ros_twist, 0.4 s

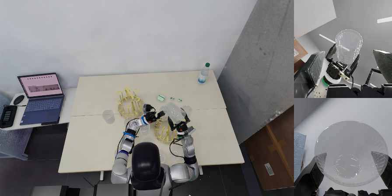R 266 -154 366, 56 37 74, 55 -84 1, 75. L 314 -83 302, -3 -64 76, -37 72 59, 81. Camera -129 -6 1128, 55 -1 -83, -6 -100 -3

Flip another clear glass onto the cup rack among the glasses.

right_twist: {linear: {x: 0.000, y: 0.000, z: 0.000}, angular: {x: 0.00, y: 0.00, z: 0.00}}
right_gripper: {position: 0.058}
left_twist: {linear: {x: 0.001, y: 0.001, z: -0.001}, angular: {x: -0.01, y: 0.00, z: 0.00}}
left_gripper: {position: 0.082}
